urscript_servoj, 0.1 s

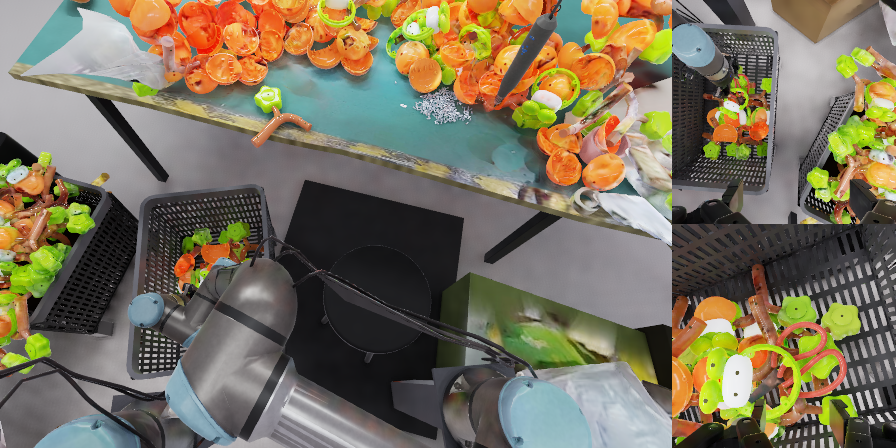R joints 149 -7 66 -155 -100 -18, 312 381 365, 19 0 -98, -96 23 -19, 56. L joints 114 -85 111 -118 -93 16, 410 612 898, 6 -3 -100, -13 99 -4, 87. Camera 82 -12 1490, 39 -6 -92, -8 -100 3
servoj([2.6004, -0.1183, 1.1485, -2.7036, -1.7375, -0.3198]) # right
rq_move(92) # right
servoj([1.9855, -1.4890, 1.9344, -2.0556, -1.6246, 0.2784]) # left
rq_move(2) # left

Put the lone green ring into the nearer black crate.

servoj([2.5951, -0.3298, 1.2924, -2.6370, -1.7369, -0.3254]) # right
rq_move(0) # right
rq_move(1) # left
